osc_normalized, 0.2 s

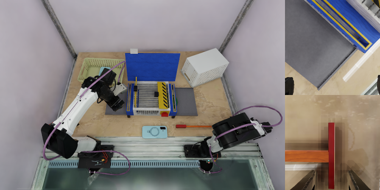R 112 -491 14, 34 0 -94, -2 -100 0, 31. L 235 182 180, 19 -21 -96, -74 -67 0, 88. Camera -166 25 949, 50 1 -87, 0 -100 -1

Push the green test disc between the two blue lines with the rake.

[0.000, 0.000, 0.000, 0.000, 0.000, 0.000, 0.28, -0.123, -0.055, -0.006, -0.033, -0.013, -0.085, -1.00]
